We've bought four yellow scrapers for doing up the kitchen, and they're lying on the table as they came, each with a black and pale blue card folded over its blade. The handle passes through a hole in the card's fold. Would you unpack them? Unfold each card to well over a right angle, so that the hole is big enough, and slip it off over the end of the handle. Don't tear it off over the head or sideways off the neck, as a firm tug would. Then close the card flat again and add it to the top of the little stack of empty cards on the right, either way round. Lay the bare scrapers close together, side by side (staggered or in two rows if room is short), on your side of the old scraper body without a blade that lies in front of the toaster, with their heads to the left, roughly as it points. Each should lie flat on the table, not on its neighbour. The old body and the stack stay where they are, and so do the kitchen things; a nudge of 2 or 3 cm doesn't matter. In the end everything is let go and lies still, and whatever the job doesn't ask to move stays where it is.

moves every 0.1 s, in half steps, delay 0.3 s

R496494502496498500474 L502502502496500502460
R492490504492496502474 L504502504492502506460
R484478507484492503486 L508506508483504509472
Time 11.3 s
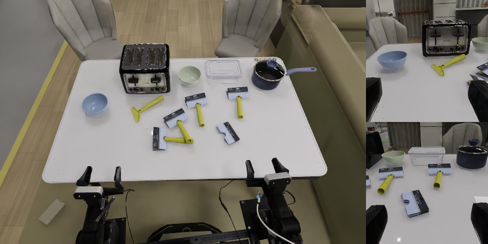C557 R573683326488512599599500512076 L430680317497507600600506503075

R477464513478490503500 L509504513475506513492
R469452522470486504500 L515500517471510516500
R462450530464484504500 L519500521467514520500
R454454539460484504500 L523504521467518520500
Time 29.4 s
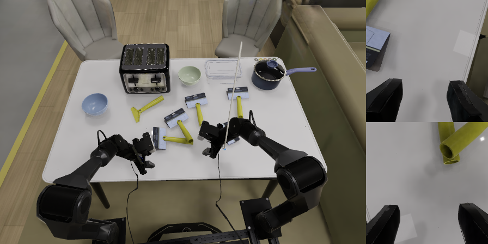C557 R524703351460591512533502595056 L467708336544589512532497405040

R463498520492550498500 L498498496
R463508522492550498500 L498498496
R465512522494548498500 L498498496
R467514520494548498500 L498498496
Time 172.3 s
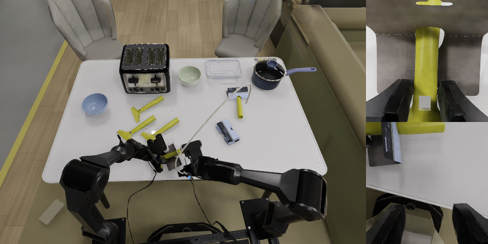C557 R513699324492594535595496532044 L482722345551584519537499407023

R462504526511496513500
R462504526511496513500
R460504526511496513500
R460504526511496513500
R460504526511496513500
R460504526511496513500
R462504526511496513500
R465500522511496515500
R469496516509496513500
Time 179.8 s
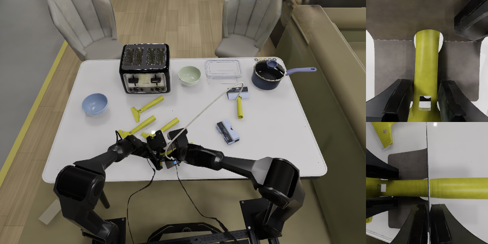C557 R497702343475587542593508537001 L481713344552583519535499406023

R555476519 L463500484498498502490
R551482519 L463506484
R547484519502500506500 L465506486
R543500519503500510500 L464502498500490502490
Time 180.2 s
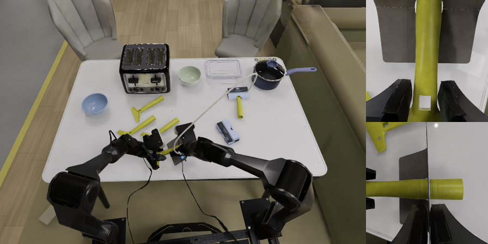C557 R504698346475588541593509537001 L478710343552583519536499407023

R541514518503500514500 L461500510500480502490
R537528518506500504500 L455496521500468502490
R535536516508500492500 L446496529500460504490
R525530511513498479500 L444500531500458504490
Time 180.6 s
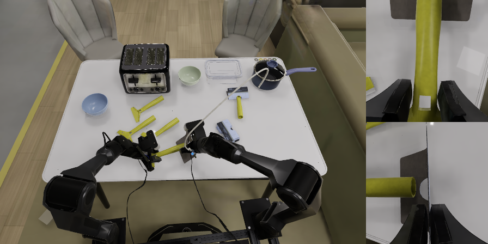C557 R514700349476588541593509536001 L473710342552583520538499408023

R521528509514500469500 L444506529500460502490
R514524505516500463500 L459528520500470502490
R512522505518500459500 L471546512500482502490
R510516507521502457500 L483546509502488502490
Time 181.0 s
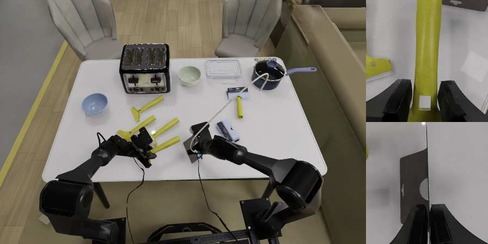C557 R520706351486588545593496537001 L466709346547584528554498416023

R512512507521502457500 L486542505502494502490
R512510507521504457500 L488526505502494502490
R516508507521506455500 L488518503
R516506505521506457500 L488512503500494502490
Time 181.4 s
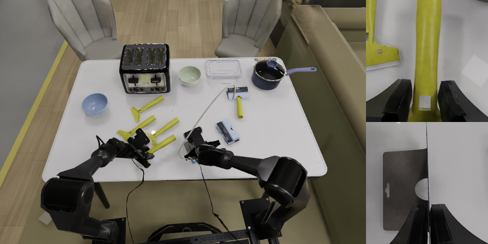C557 R520711351504585553588472538001 L464714347545584531559498419023

R518502505520506461500 L488512501498494502490
R518498505520506465500 L488512501498494502490
R520494507518506469500 L488512501498494502490
R520488507518506473500 L488512501498494502490
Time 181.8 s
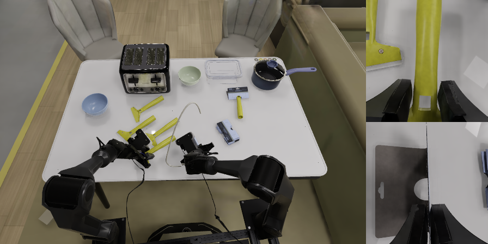C557 R519715351521577560580451535001 L464715347545583531559499419023

R522484507515506477500 L488512501498494502490
R526466507513508485500 L488512501498494502490
R529448510508508492500 L490510501
R535428512506506498500 L494506500
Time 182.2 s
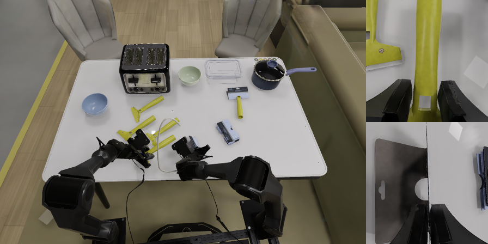C557 R518717350529571564573441533001 L464715347545584531559498419023

R539412514504506502500
R565418526504506500500
R584432535502504496500
R576456528502502492500
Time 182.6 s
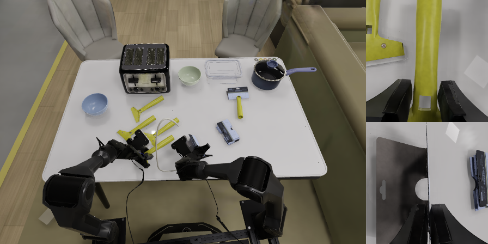C557 R519711352527571565575442533001 L463716347544584532561499420023

R578474531503500488500
R580482535505498486500
R572484532505500488500
R568482530505500488500
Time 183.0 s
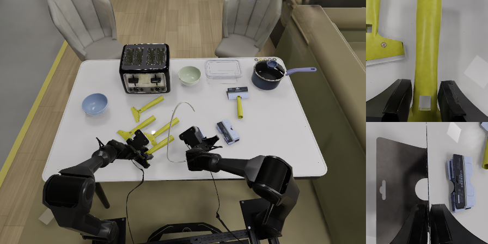C557 R528705357526572564575443533001 L463716347544584532561498421023

R563484528505500488500
R559484523505500488500
R555484521505500488500
R549484517505500488500
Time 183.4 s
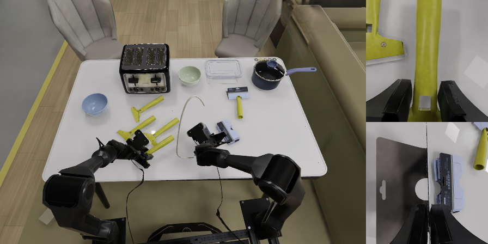C557 R535705361527572564574442533001 L463716347544584532561498421023

R545484515505502488500
R539484510505502490500
R537484510505502490500
R537484510505502490500
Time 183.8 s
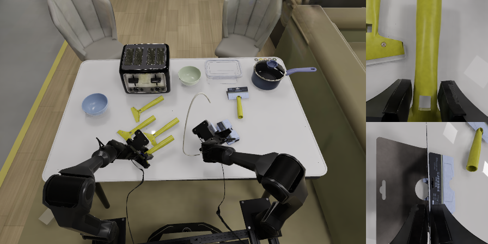C557 R541705364528571565573440534001 L463716347544584532561498421023

R532484506505502490500
R528484504504502492500
R520490501502502494500
R516494503500504496500
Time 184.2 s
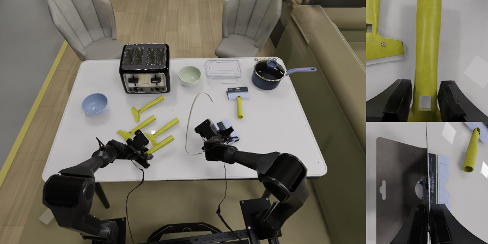C557 R542705365528570565572440534001 L463716347544584532561498421023

R516494501502504496500
R518492501502504494500
R518492501502506494500
R520492501502506494500
